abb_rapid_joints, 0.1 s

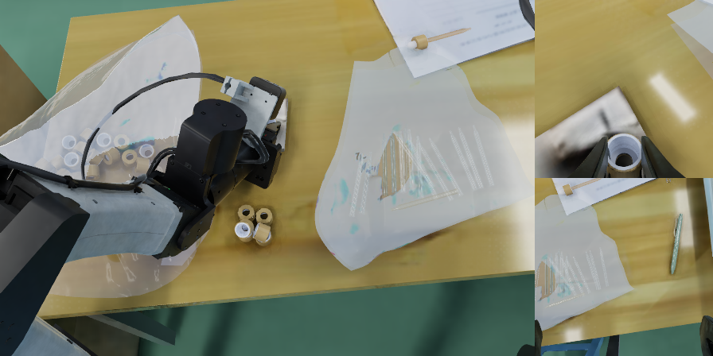R joints -12 77 98 -85 -5 -10, 272 -295 298, 44 0 -90, -1 -100 0, 98. L joints -32 98 29 35 -4 -3, 348 46 38, 74 -39 -55, -46 -89 1, 20. Camera 0 1 700, 38 6 -92, 3 -100 -5
T_ROB_R: MoveAbsJ [-12.3,77.0,97.6,-84.6,-5.2,-10.4], vmax, fine, tool0;
T_ROB_R: g_MoveTo 98.2;
T_ROB_L: MoveAbsJ [-31.7,97.7,29.4,34.7,-3.5,-3.2], vmax, fine, tool0;
T_ROB_L: g_MoveTo 20.4;

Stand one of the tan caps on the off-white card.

T_ROB_L: MoveAbsJ [-30.7,104.6,29.1,51.4,-4.4,-1.9], vmax, fine, tool0;
T_ROB_L: g_MoveTo 13.6;
